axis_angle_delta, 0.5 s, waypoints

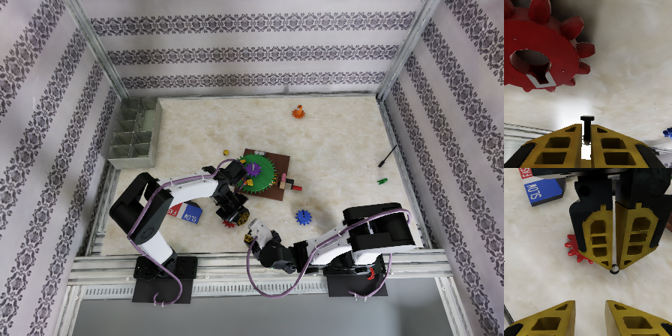R 93 29 50, 61 64 -47, 72 -69 0, 19. L 146 52 38, -28 -42 -86, 72 -69 10, 4. Camera -177 22 957, 50 0 -87, -2 -100 -1

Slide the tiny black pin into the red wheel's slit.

right position: 0.1 -0.1 0.0; rotation: 0.67 0.25 -0.70 0.5; gripper: 1.8
left position: -2.0 1.0 -1.1; rotation: 0.38 0.92 0.00 5.4; gripper: 0.0
